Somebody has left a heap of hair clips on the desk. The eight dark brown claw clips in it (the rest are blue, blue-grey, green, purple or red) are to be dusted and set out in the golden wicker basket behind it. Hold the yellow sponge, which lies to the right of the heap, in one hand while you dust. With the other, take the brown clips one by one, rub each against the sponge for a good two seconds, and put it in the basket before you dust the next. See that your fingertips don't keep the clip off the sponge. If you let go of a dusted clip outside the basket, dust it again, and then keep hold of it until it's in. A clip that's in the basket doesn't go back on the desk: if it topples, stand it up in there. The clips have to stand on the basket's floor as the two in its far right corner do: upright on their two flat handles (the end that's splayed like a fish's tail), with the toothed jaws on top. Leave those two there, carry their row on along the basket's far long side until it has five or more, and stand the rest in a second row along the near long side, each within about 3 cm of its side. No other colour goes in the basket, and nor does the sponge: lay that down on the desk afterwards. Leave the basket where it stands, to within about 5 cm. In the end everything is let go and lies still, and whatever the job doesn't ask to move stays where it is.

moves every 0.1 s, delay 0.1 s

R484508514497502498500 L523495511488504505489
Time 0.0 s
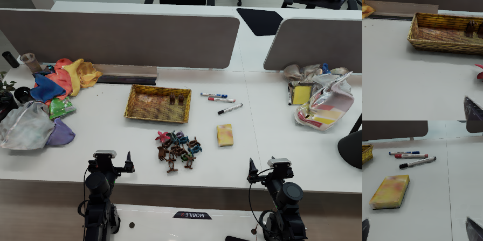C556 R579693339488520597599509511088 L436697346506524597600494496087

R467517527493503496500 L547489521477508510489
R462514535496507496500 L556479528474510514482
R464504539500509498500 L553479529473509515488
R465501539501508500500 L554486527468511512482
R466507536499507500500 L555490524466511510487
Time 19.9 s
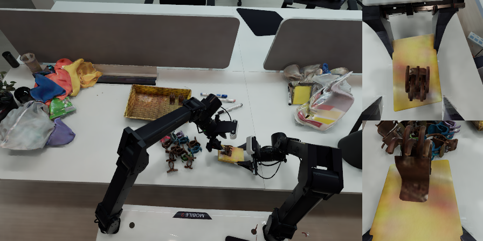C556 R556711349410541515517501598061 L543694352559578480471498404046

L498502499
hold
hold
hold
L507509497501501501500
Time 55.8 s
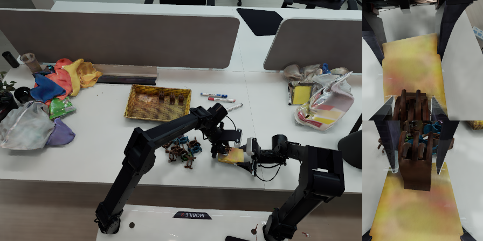C556 R556712348410539519522502598060 L549704349558579481469499405025

R499496501 L510505496
R499496501 L508505509
R499496501 L504505518
R499496500 L495505517
R499496500 L488506515
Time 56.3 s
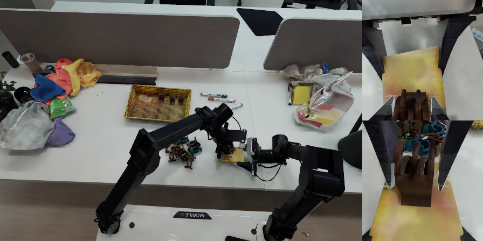C556 R556712349410539520522501598060 L553704351558579479469498405025

R499496500 L484506503501499503500
R499497500 L484506492501500503500
R499496501 L489506485502499504500
R499496502 L496506482501499504500
R499497501 L504505490501500503500
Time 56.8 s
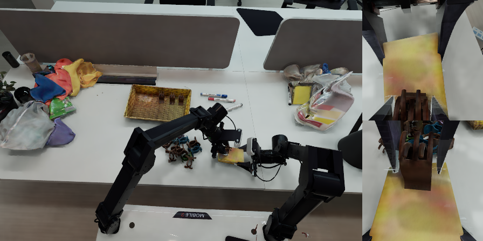C556 R556712348410539519522502598060 L549704349558579481470499405025

R499497501 L508505499
R499496501 L504505507
R499497500 L499506510
R499497500 L496506507
R499497500 L496506505
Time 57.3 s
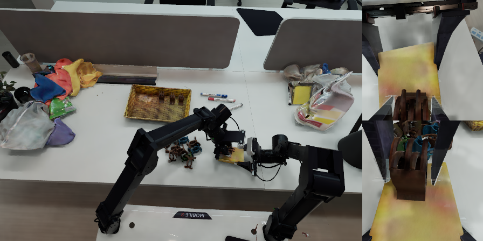C556 R556712349410539520522500598060 L552704349558579479468498405025

R499497500 L496506504501499503500
R499497500 L496506504501499503500
R499497500 L496506504501499503500
R499498499 L496506504501499503500
R499498499 L496507504501499503500
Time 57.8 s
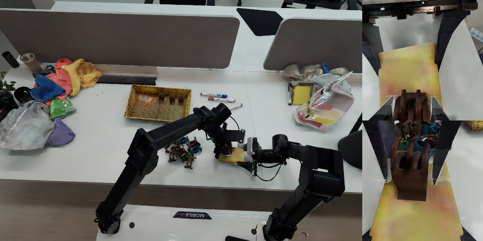C556 R556711349410538520522501598060 L552703349558579479468498405025

R499498500 L496507504501499503500
L496507504501499503500
L496507504502499503500
L496507503502499503500
L496507504502499503500
L496507504502498503500
R499498500 L496507504502498503500
R499498500 L490492510501495504500
L483476516500492506500
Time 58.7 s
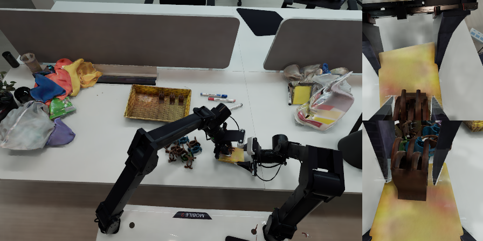C556 R556711349409537520522501598060 L552702349558579479469497405025

L467474529499482510500
R503508499499500495490 L454480537497475511500
R503509499499500494490 L447490542496471512500
R502508499499500495490 L447492545498470510500
R502507500499500496490 L448496545499470509500
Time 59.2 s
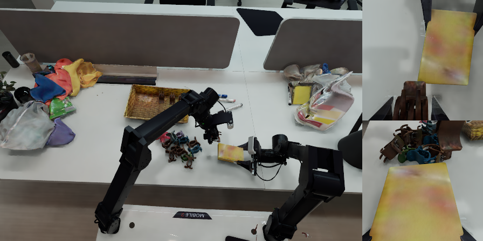C556 R555709349408534520522502598060 L535695365550586493500492400025

R503507500500500496490 L448498544500469508500
R503507500500500496490 L448499544501469507500
R502507500499500496490 L448498545503469506500
R503507500499500496490 L449497546504469505500
R503507500499500496490 L448497546505469504500
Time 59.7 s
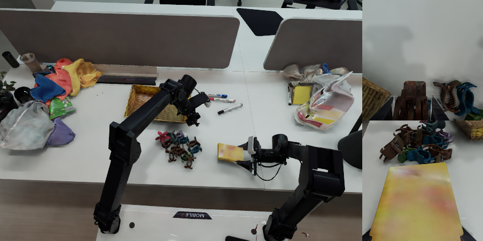C556 R555709349408534520522501598060 L510695388536592517550496414025

R502508499499500496490 L448496546506469502500
R502508499499500496490 L448496547507469501500
R503508499499500496490 L448495547507469500500
R503508499499500496490 L448496547508469499500
R503508499499500496490 L448499547508470498500
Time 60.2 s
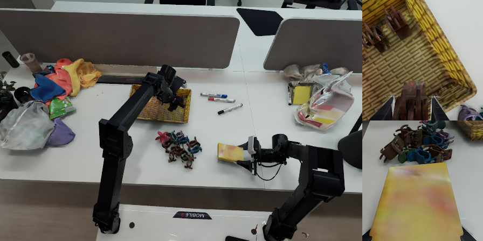C556 R555709349408534520522502598060 L490695407524590537581502442025

R503508500499500496490 L448500547508470498500
R503508500499500496490 L450503545509471497500
R503508500499500496490 L452507543509473496500
R503508500500500496490 L465507533508480496500
R503507500500501496490 L476506523506486498500
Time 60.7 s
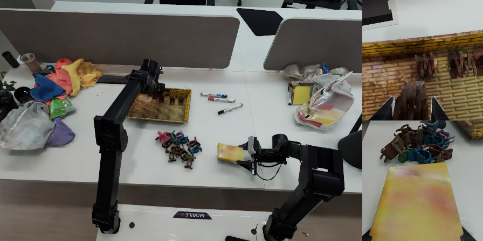C556 R555709349408534520521502598060 L466699429509584554599500484025

R503507500499501496490 L489500512504492499500
R503507499499500496490 L495499506502496500500
R503507500499500496490 L496497504502498501500
R503507500499500496490 L497497503
R503508500500500496490 L497498503
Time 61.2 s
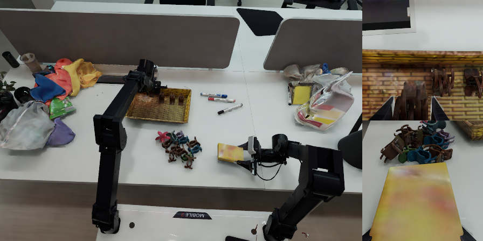C556 R555709349408534520521502598060 L465699431507583556599499489025

R503508499499500496490 L497498503
R503508499499501496490 L497498502
R503508499499501496490 L497498502
R503508500499500496490 L497498502
R503507500500500496490 L496497503
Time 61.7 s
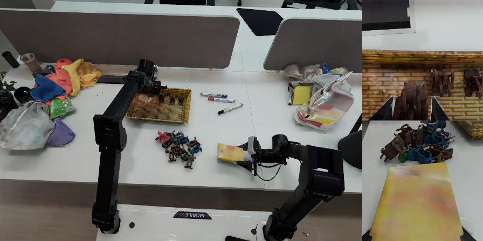C556 R555709349408534520522502598060 L465699431507583556599499489025

R503507500500500496490 L496497503
R503508500499500496490 L497498502
R503508500499500496490 L497498502
R503507499499501496490 L497497502
R503507499499501496490 L497497502
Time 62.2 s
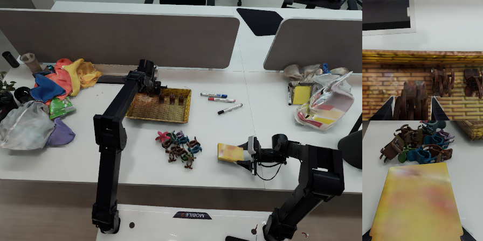C556 R555709349408534520521502598060 L465699431507583556599499489025

R503507500500500496490 L496497502
R503507500500500496490 L496497503
R503507500500500496490 L497497503
R503508500499500496490 L497497502
R503508500499500496490 L497498502
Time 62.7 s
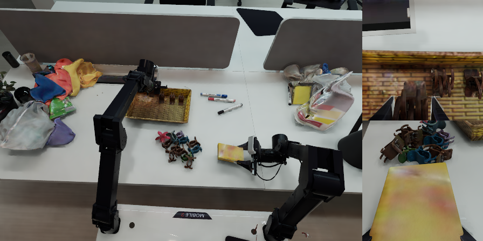C556 R555709349408534520521501598060 L465699431507583556599499489025

R502508499499500496490 L496498502
R502508499499501496490 L496498502
R503508500499501496490 L497498502
R503507500499500496490 L497498502
R503506500500500496490 L497497502
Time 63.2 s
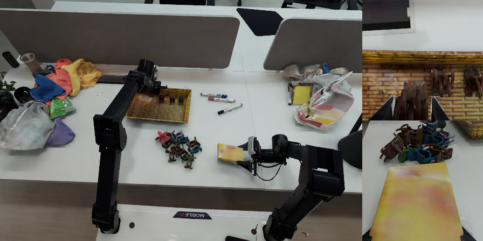C556 R555709349408534520522502598060 L465699431507583556599499489025

R503507499500500496490 L496497502
R502508499499500496490 L496497502
R502508499499500496490 L497497502
R503507500499500496490 L497510511
R503507499499500496490 L497524521502498501500
R503508499499500496490 L498536518502498501500
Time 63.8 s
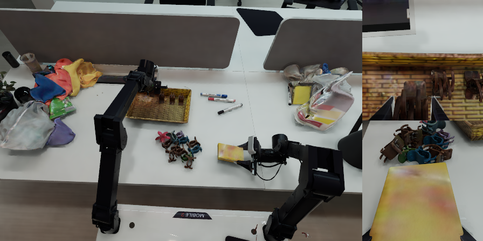C556 R555709349408534520521502598060 L465703434507582556599499489025

R503508499500500496490 L497540510
R503508500499500496490 L497527507503499501500
R503508500499501496490 L497517506503499501500
R503508500499501496490 L497508505503498501500
R502508499499500496490 L497506503
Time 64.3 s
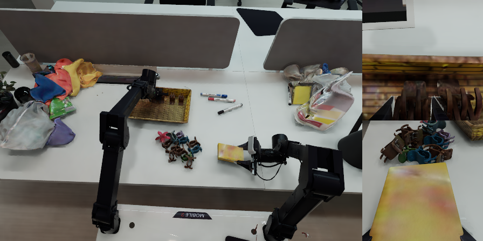C556 R555709349408534520522502598060 L465716437507581558599498489025

R502507500500500496490 L497506500
R503507500500500496490 L496505498
R503507500500500496490 L496505498499499502514
R503507499500500496490 L496505498499499502510
R503507499499500496490 L496505498499499502506
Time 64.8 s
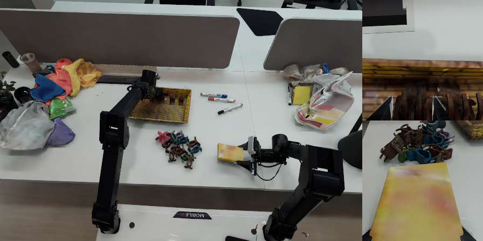C556 R555709349408534520521501598060 L465717436507581558599498490035

R502507500499500496490 L496501501
R502507500499500496490 L497500501
R503507500499501496490 L497500501
R503507500500500496490 L497500501
R503507500500500496490 L497500501
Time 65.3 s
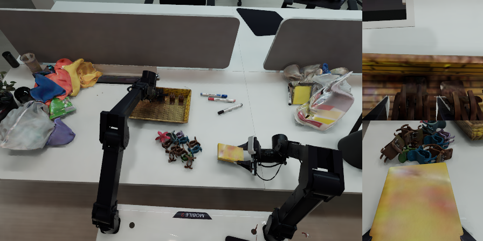C556 R555709349408534520522502598060 L465717436507582557599499490035

R503507500500500496490 L497500501
R503507500499500496490 L497500501
R503507500499500496490 L497499502
R502508499499501496490 L498499502
R502508499499501496490 L498499501
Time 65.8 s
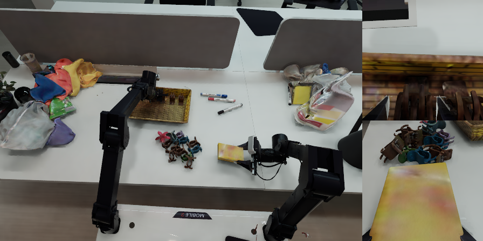C556 R555709349408534520521502598060 L465718436506582557600500490035

R503507500499500496490 L499499501
R503507500500500496490
R503507500500500496490 L499499501
R503508499499500496490 L499499501
R502508499499500496490 L499498501
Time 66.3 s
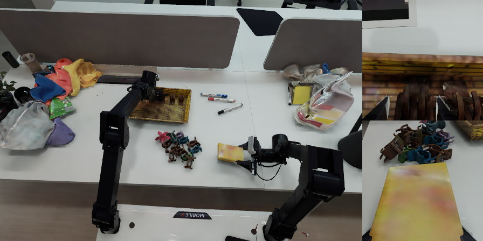C556 R555709349408534520522502598060 L465718436506582557600500490035

R503508500499500496490 L499499501
R503508500499500496490
R503507500499500496490 L499499501
R503507499499500496490
R503508499500500496490
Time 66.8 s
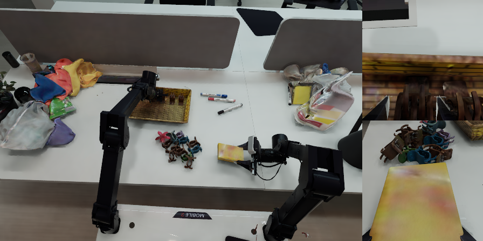C556 R555709349408534519521502598060 L465718436506582557600500490035

R503508500500501496490
R503508500500501496490 L500483495
R503507500499500496490 L501466490
R503506500499500496490 L506456478497490493500
R503507499499500496490 L513453469494481486500
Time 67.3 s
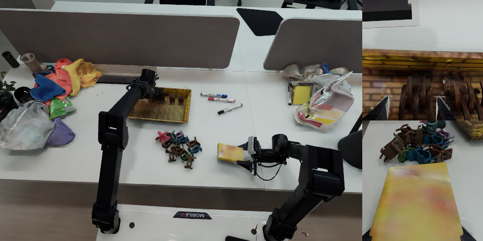C556 R555709349408534520521502598060 L464709433505582557600498494035

R502508499499500496490 L522467454489470480505
R502508499499500496490 L525481445485462476505
R503508499499501496490 L527492439483457476500
R503508499500500496490 L527498438483455477500
R503507500500500496490 L527500436483453479500
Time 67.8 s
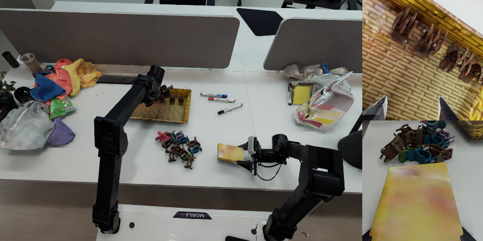C556 R555709349408534520522502598060 L476700410504591541583474550039

R503507500499500496490 L528500436484452481500
R503507500499500496490 L528499435483452484500
R503507500499500496490 L528499434483451486500
R503508500499501496490 L527500433483450489500
R502508499499501496490 L528501432482450490500
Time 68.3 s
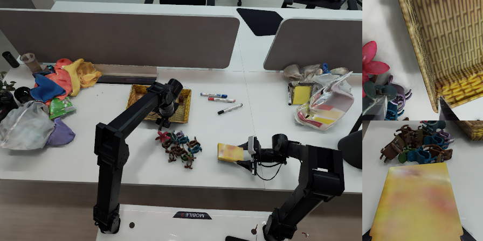C556 R555709349408534520521502598060 L489699381502598521521479595039

R503508499499500496490 L527505434483451493500
R503507500500500496490 L525509436483451495500
R503507500500500496490 L518510451487462498500
R503508500499500496490 L511508466490473499500
R503508500499500496490 L503503482495485500500
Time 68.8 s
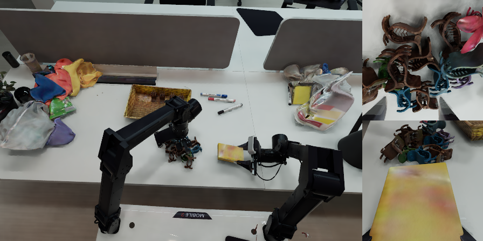C556 R555709349408534520522502598060 L500702358501600503464497593039

R503508500499500496490 L499500491497493500500
R502507499500500496490 L498498494498498500500
R502507499499500496490 L498499495
R503507500499501496490 L498499495
R503507499499500496490 L497499495
R503507499500500496490 L497499495
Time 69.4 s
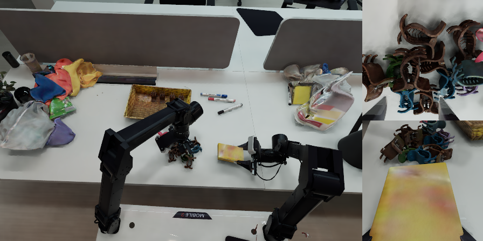C556 R555709349408534520522502598060 L500702356501600502456499590039

R503507499500500496490 L497499495
R503508500500500496490 L498499495
R503508500500501496490 L498499495
R503507500499501496490 L498499495
R503507500499500496490 L498499495
